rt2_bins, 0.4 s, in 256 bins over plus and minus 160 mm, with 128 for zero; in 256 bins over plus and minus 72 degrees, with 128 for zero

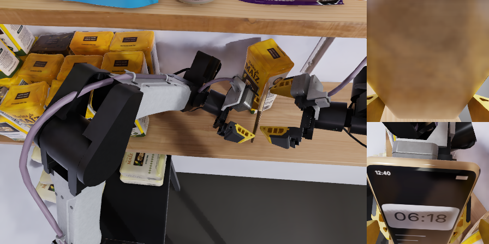R 333 -145 168, 30 89 -34, 95 -26 16, 93. L 338 -123 108, -27 -93 -24, -95 29 -8, 78. Camera 59 0 569, 49 10 -87, 11 -99 -6

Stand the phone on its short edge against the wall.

0 131 139 124 128 128 128 0 128 128 128 128 128 128 154
